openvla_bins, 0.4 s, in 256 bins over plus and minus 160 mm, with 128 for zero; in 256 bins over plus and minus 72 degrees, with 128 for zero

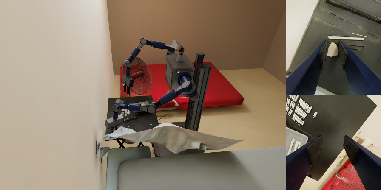R -181 -33 2119, -12 89 43, -63 -41 66, 46. L -262 311 1769, -17 65 74, 84 -30 45, 24. Camera 1277, 0 -83 -56

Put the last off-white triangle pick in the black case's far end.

128 128 128 128 128 128 136 129 124 126 128 128 128 64
